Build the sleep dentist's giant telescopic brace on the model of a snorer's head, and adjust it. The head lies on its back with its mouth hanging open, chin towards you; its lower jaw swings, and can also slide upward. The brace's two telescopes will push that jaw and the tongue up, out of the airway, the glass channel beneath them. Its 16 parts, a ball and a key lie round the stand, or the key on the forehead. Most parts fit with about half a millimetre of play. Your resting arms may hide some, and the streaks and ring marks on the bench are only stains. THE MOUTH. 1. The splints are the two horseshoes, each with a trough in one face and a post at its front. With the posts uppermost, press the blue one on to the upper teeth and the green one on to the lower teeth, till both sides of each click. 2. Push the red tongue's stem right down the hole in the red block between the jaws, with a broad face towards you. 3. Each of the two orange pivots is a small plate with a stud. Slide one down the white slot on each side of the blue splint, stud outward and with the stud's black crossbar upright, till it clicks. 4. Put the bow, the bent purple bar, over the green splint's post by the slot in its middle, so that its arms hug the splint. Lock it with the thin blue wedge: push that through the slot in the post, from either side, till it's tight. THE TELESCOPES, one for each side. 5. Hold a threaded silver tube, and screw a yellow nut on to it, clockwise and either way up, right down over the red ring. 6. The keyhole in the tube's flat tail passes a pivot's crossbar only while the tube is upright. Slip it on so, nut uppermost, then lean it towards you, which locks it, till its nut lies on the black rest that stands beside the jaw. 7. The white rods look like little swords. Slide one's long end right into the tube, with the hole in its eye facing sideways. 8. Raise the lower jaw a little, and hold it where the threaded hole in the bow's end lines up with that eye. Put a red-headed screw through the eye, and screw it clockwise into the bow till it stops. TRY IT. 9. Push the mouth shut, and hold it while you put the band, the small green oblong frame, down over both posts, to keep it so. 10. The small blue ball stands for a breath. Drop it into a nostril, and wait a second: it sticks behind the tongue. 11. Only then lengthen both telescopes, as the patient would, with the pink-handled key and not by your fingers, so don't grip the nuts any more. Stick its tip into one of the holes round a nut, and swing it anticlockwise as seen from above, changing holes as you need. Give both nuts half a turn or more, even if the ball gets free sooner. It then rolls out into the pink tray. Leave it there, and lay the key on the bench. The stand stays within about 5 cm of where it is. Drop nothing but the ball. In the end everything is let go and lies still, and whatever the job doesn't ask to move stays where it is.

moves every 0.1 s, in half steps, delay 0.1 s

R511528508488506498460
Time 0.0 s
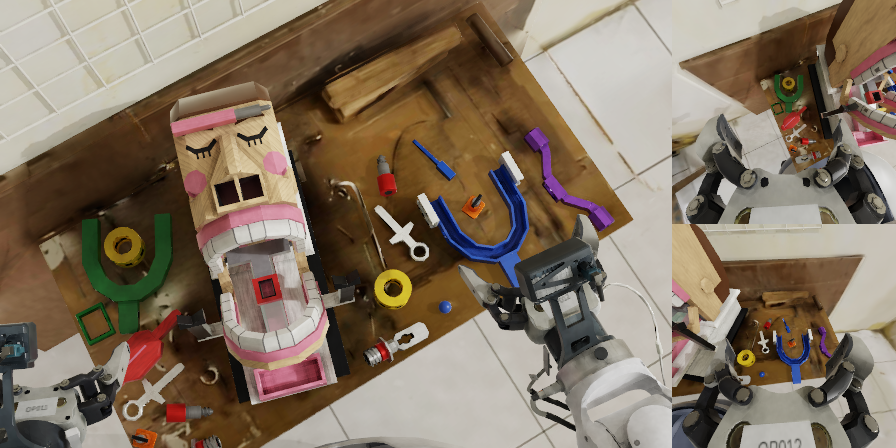C575 R546729311462528588592500539127e595679188 L432722280492560579599498512126e434668153

R519556516475514493460
R517542517481512494460
R515540519482512497460
R523558518474516495460
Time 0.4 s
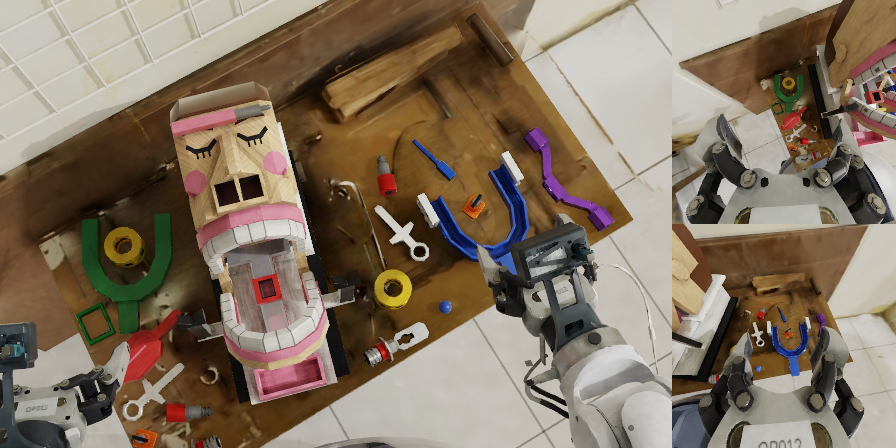C575 R549738313469541586594502533076e593681190 L432722280492560579599498512126e434668153

R517542515482512497465
R517540517483512495480
R523560518475516493492
R513542517482512497500
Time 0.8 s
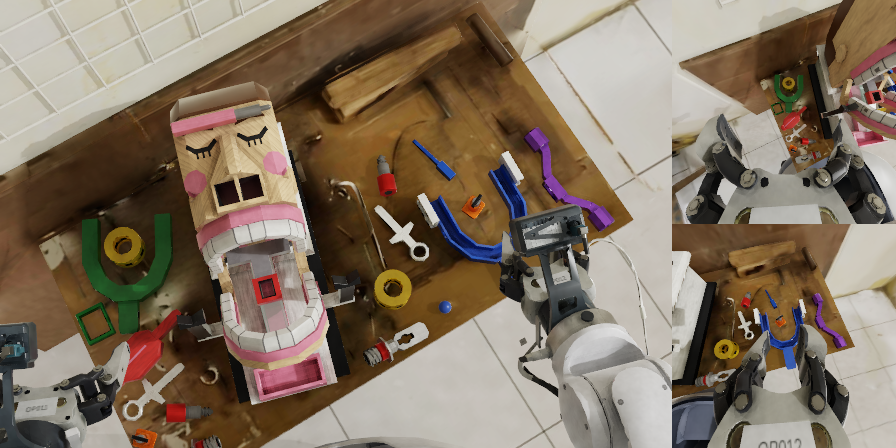C575 R553748316479556580597503524035e589684195 L432722280492560579599498512126e434668153

R513538517484510497500
R516546515480512496500
R515544517480512496500
R510522512490508498500
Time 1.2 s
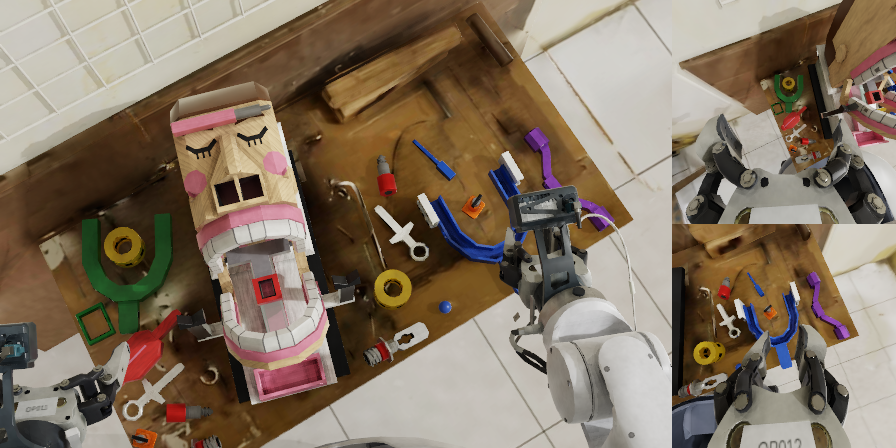C575 R556758319487567573599502516034e585688201 L432722280492560579599498512126e434668153

R508518510492506497500
R509524506491506496500
R509522508490506498500
R505518507492504499500
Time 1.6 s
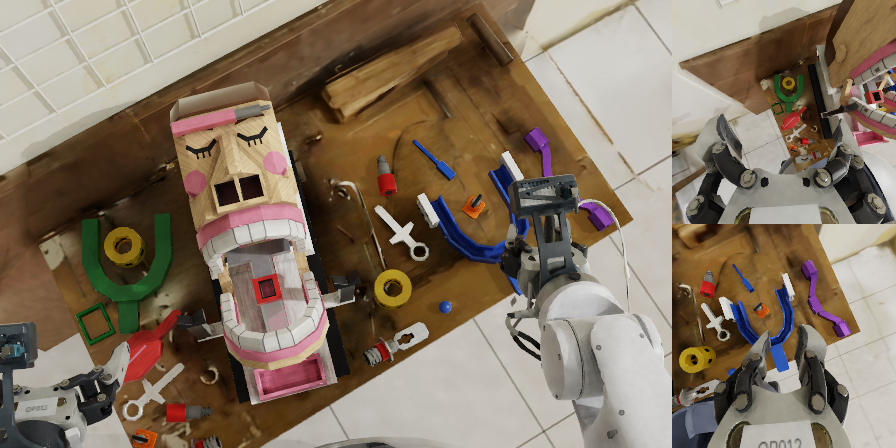C575 R557762321491572569599501511034e583690205 L432722280492560579599498512126e434668153

R505516507492504499500
R505516505492504499500
R505514505494504499500
R505514505494504499500
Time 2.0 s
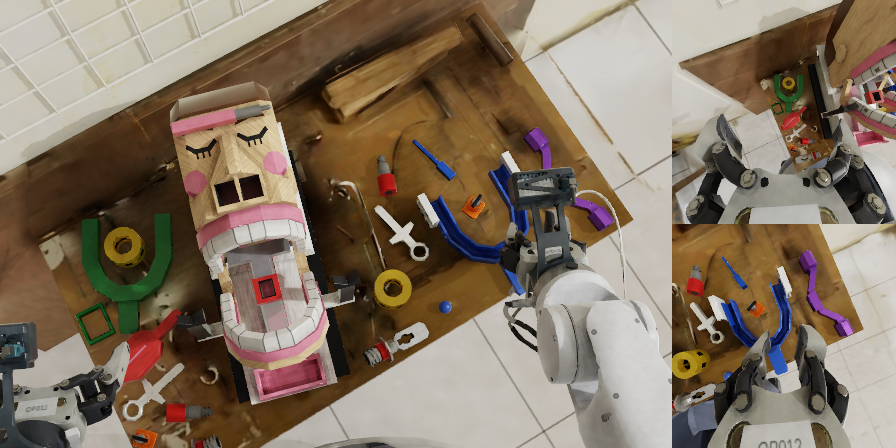C575 R558766322494576565600501509034e582691209 L432722280492560579599498512126e434668153

R506512503496504499500
R504506503
hold
hold
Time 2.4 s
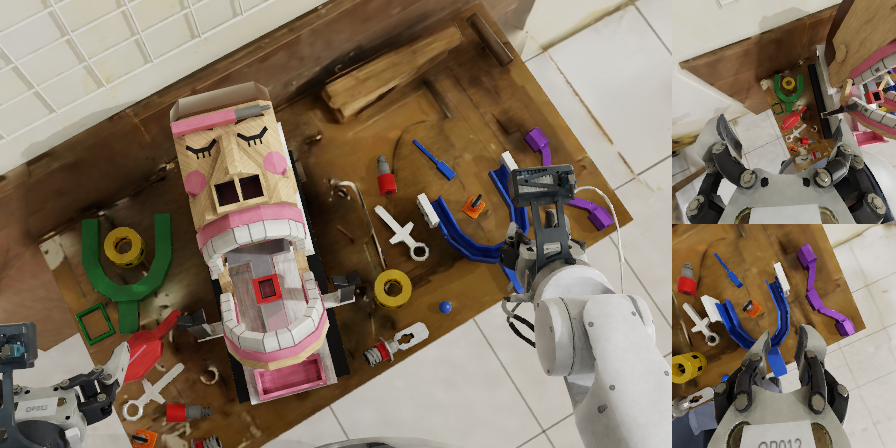C575 R559767322495577564600501508034e581691210 L432722280492560579599498512126e434668153

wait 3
R500512510
R500524520
R498526522
R495518515
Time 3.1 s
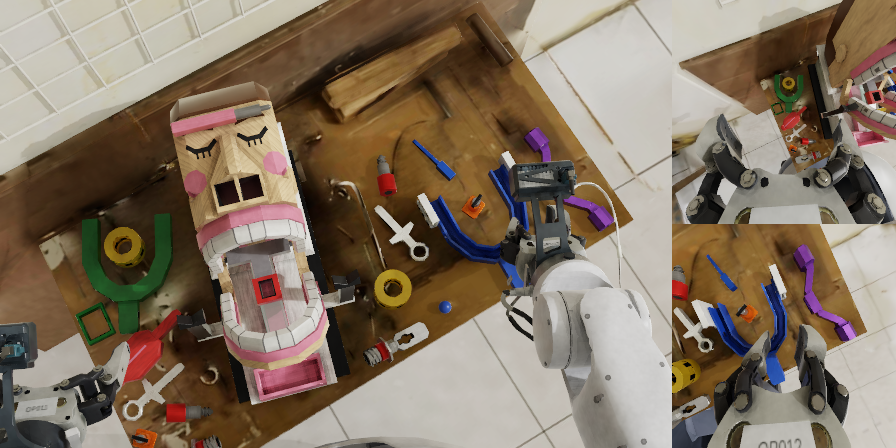C575 R560770325496577564600500506034e580692213 L432722280492560579599498512126e434668153

R494514511
R494514509
R492514509
R492512509
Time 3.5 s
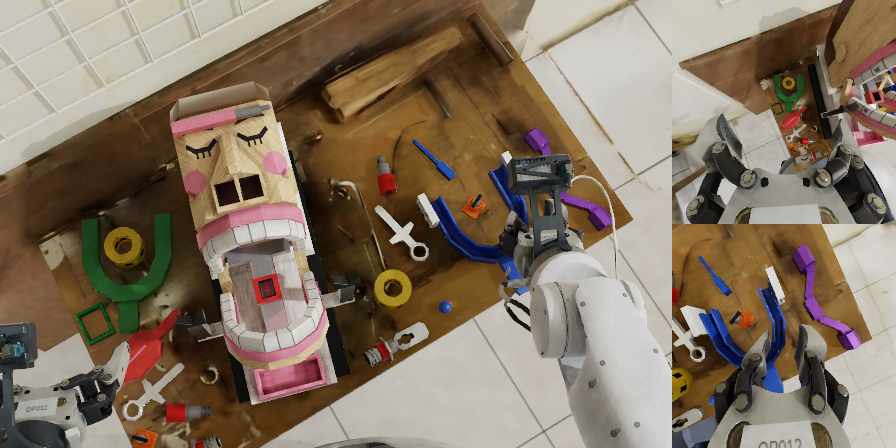C575 R560773327496577564600500506034e579692216 L432722280492560579599498512126e434668153

R492512509
R494512509
R493510505
R493504503
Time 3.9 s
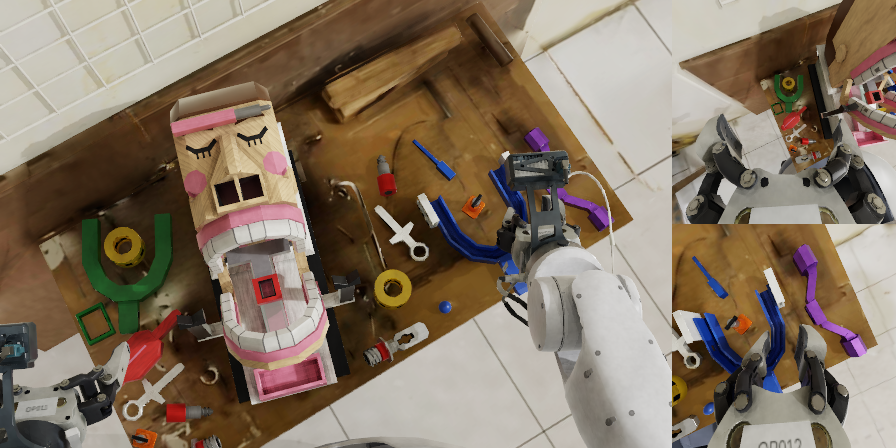C575 R560775330496577564600500506034e579693219 L432722280492560579599498512126e434668153

R494502499
R494500499
R494500499
R494500499
R494500499
R494500499
R496500499
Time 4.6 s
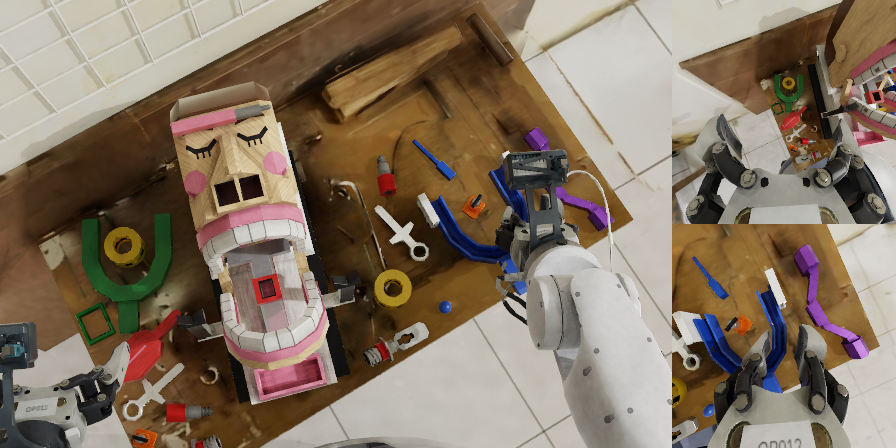C575 R559775330496577564600500506034e579693219 L432722280492560579599498512126e434668153

hold
hold
hold
R500500500500500498474
R500500500500500498474
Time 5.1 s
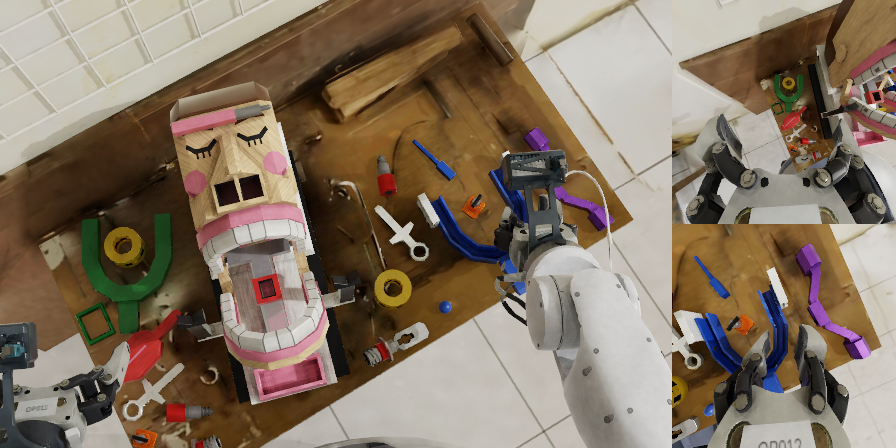C575 R559775329495577564600500507024e578693219 L432722280492560579599498512126e434668153

R500500500500502500484
R502500500500502500488
R502500500500502500488
R504500501500502500488
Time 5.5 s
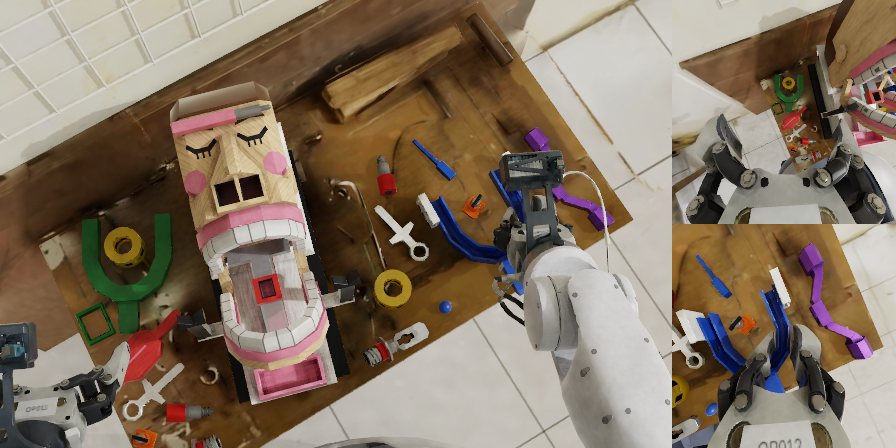C575 R558775329495577564600501507021e578693219 L432722280492560579599498512126e434668153

R504500501
R504500501
R504500501
R504500501
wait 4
R503468486 L511478504505514505460
R503438474 L523454508510526512460
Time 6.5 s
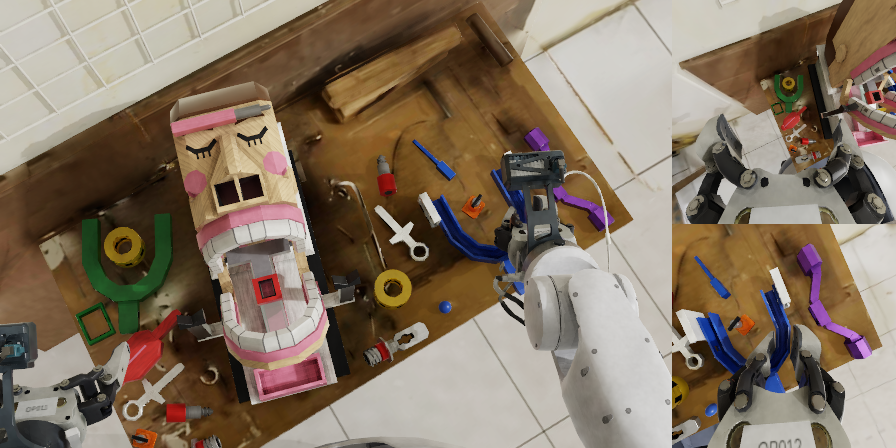C575 R559775329495577564600501506021e579693218 L433721281493560580600498510120e433667153

R498412479502492509490 L525442509512532514460
R494400487503484517490 L525442509512534514460
R492392499504480523490 L523444508512532514460
R489392504504478525490 L523444508512532514460
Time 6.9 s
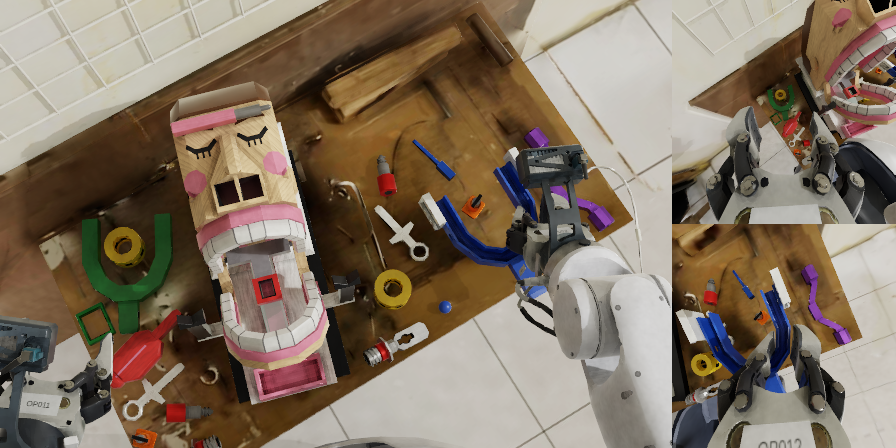C575 R557755325481576562598513515021e585691211 L439709283508553585598508485054e424663152

R489404504502478521490 L523452506510528514472
R492416501501480516490 L519460508510522512486
R490424498499482516490 L519462508510522510500
R488426498497484514490 L519464508508522512500
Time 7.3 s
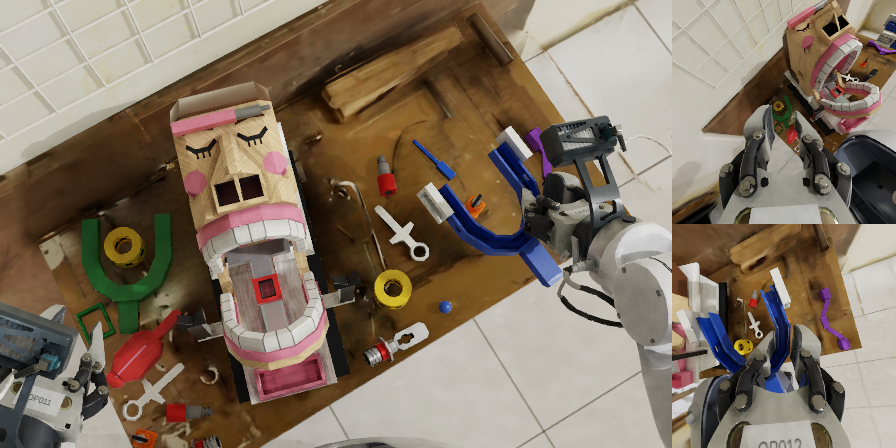C575 R554740325463572559593526526021e591689211 L444701284519549585594517470027e418660153

R485426495497484514490 L521466508508520514500
R480424496497482514490 L525466509510520514500
R481426492496482509490 L527468507508520512500
R477426492494484509490 L529470507508522512500
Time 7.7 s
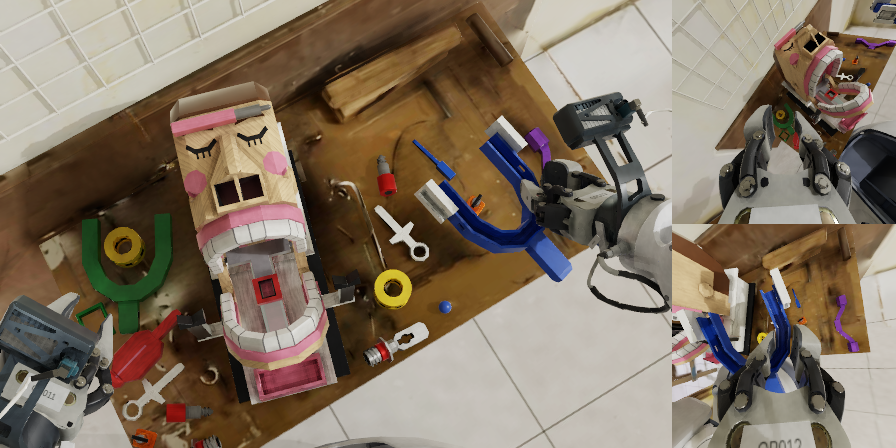C575 R550726323450570550586537535021e595688214 L448695285527546585587527458027e413658155

R476426489494484509490 L529470507508522514500
R476428489491484506490 L531470508508520514500
R472432489489486506490e546482551 L533472508510520514500
R468432488489486506490e555476555 L533474508510520514500
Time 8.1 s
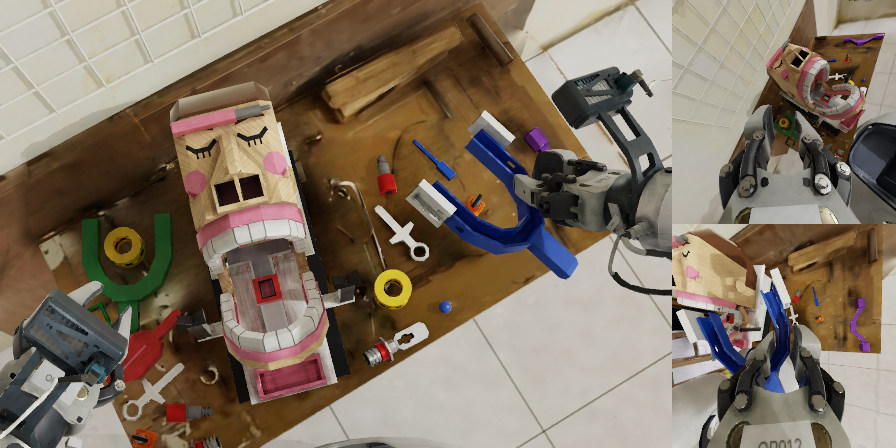C575 R545712320440570539579545541021e598687221 L454689287535544583577537448027e409657159

R465440481484486499490 L535474508508522514500
R459440482478486498490 L539472509507522516500
R460444486482488501490e533470575 L535474508508518514500
R459450490476492498490e537458586 L545474508509522516500
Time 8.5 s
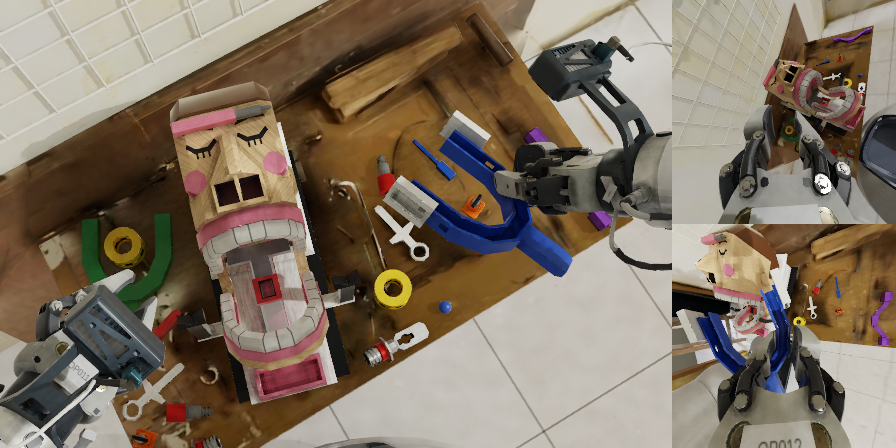C575 R536698316435573522574554541021e606682237 L462684288543543579563548440027e405658166

R459462488469492492490 L555472510508526522500
R452464495467494492490 L563470514508528524500
R457474500466498488490e525422606 L566468516510528524500
R464486506466500486490e511424598 L572470517510528524500
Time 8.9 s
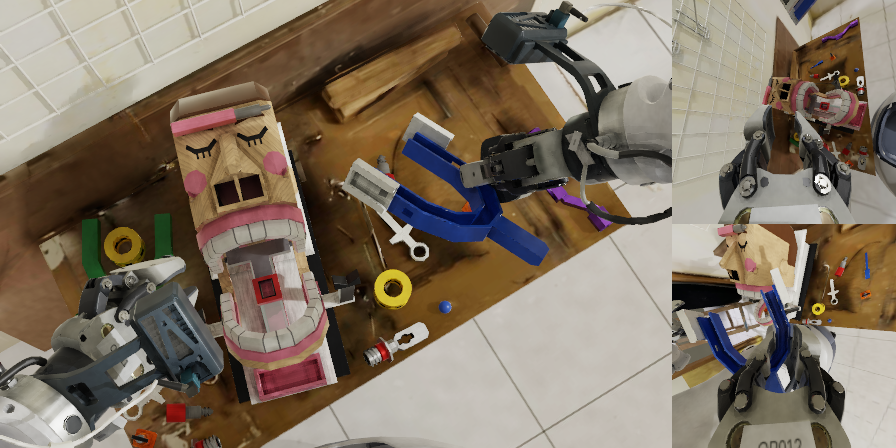C575 R528692314437578503575559530021e610673253 L471680290548547574545559433027e403660175

R469494513468502486490 L576472516508528524500
R482498509481502492490 L549480511504518513500
R482500511483504493490 L546482513504516513500
R475504512473506491490e482454556 L558488515502518523500
